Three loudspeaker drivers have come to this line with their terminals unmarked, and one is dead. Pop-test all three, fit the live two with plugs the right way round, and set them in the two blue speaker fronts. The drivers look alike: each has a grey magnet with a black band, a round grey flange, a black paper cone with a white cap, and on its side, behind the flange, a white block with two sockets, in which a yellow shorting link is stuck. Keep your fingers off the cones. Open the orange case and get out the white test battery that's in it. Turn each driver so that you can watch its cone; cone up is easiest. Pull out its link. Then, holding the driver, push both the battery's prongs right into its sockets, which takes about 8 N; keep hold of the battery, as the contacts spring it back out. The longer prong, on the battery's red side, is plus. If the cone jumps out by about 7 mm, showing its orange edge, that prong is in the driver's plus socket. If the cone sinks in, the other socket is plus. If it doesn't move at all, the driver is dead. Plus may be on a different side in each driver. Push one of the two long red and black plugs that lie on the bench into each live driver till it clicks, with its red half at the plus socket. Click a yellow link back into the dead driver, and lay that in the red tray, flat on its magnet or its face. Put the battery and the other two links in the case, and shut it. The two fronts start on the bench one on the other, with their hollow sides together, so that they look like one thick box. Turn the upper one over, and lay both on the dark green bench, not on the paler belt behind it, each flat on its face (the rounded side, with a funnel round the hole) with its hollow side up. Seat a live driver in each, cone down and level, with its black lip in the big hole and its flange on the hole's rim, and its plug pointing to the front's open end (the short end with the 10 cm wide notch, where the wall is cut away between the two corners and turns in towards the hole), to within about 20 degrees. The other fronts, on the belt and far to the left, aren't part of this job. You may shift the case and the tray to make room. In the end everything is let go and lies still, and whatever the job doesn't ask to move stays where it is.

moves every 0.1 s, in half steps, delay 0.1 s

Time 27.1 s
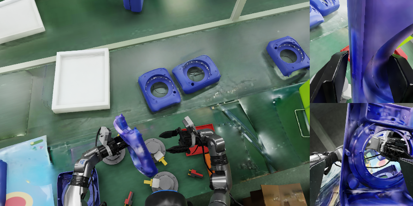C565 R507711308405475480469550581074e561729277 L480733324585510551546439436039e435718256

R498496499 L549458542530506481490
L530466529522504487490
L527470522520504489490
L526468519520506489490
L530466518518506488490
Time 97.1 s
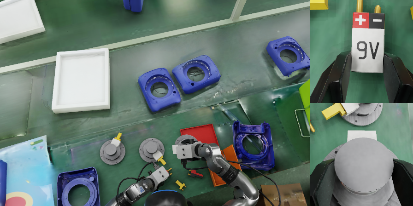C565 R529755314450583523490468594052e579721267 L507787288546583531557499418031e456749249

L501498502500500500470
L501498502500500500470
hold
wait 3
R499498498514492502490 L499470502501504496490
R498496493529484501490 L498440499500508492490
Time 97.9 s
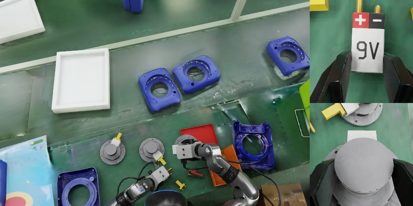C565 R529756313449583523490467594052e580721266 L507786288546583531557499418031e455748250

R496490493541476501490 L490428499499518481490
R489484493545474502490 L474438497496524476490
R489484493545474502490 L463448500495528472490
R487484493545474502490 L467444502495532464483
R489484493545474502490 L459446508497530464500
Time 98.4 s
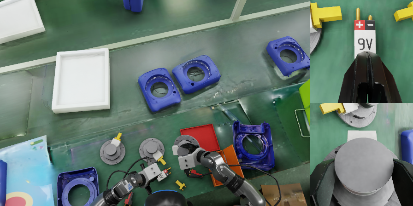C565 R529755311444574538475441577052e584721259 L501773288563575519541488409000e445740251

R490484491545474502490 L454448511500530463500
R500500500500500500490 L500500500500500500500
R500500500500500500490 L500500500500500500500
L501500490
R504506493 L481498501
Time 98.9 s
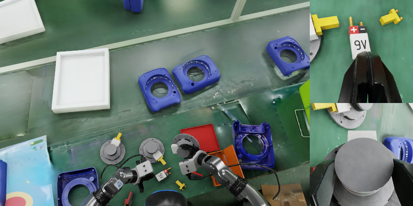C565 R529754311442569544471432568052e585720256 L498769288572568511531482407000e439734250

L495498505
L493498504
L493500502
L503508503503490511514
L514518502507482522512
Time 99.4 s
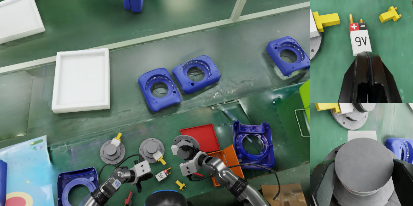C565 R529754310441568543470432567052e586720255 L498769288573568511531482407002e439734249

L519526497509478529539
L517528490506480531531
L508522492502484523518
L502522494502490517507
L495522497501494513505
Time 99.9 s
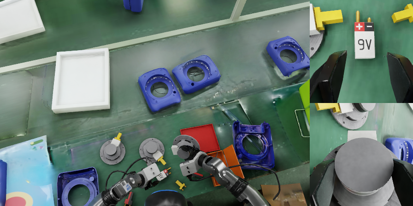C565 R529754310441568544470432567052e586720255 L502773288558578524546494411043e445741252

L499522498502496509500
L499522496502496509500
L501522496500494508500
L501520496500494508500
L499516498500496506500e501498504
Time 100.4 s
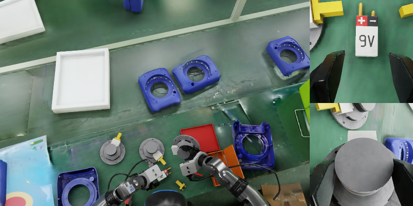C565 R529754310441568544470432567052e586720255 L502777288553580528550497413047e447743252

L497512497e495492505
L504506493
L505502495
L503502497
L503502497
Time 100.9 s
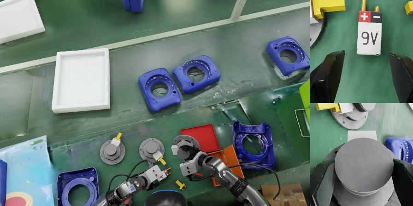C565 R529754310441568544470432567052e586720255 L501779288550581529551499414047e447743252

hold
hold
hold
hold
L507512504
L513522506499500502500
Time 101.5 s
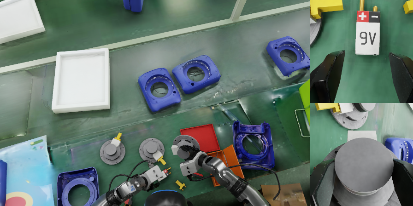C565 R529754310441568544470432567052e586720255 L502779288550582528551499414047e448743252

L514526508
L510524509
L507520506
L507516506
L509514506
